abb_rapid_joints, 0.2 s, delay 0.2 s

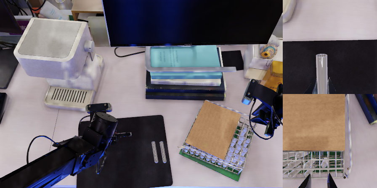R joints -11 105 97 -73 -27 -73, 384 -293 157, 17 41 -90, 90 -43 -2, 17. L joints -30 91 54 -13 -21 -28, 375 148 82, 65 0 -76, 6 -100 6, 10. Camera 3 -1 866, 54 4 -84, 2 -100 -4
T_ROB_R: MoveAbsJ [-10.9,105.4,96.7,-72.7,-26.5,-72.7], vmax, fine, tool0;
T_ROB_R: g_MoveTo 17.4;
T_ROB_L: MoveAbsJ [-30.4,91.3,53.9,-12.7,-20.8,-27.6], vmax, fine, tool0;
T_ROB_L: g_MoveTo 10.1;

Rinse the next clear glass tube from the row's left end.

T_ROB_R: MoveAbsJ [-10.9,105.4,97.3,-73.2,-26.5,-72.8], vmax, fine, tool0;
T_ROB_R: g_MoveTo 18.2;
T_ROB_L: MoveAbsJ [-21.8,87.1,47.0,1.2,-16.8,-17.1], vmax, fine, tool0;
T_ROB_L: g_MoveTo 3.9;
